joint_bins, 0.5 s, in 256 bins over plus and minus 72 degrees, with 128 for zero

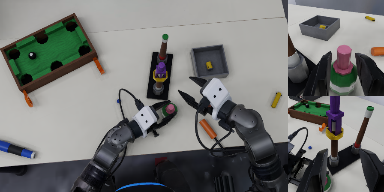R joints -12 -51 -18 -36 51 55 30, 298 -134 177, 68 65 -34, 70 -71 3, 37. L joints -18 10 -33 0 -9 10 -25, 273 -95 57, 45 -88 -17, -89 -45 1, 32. Camera 75 -3 946, 26 -3 -96, -10 -100 0

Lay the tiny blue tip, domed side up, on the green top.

152 139 101 97 146 133 120 118 135 136 131 111 125 134 126 102
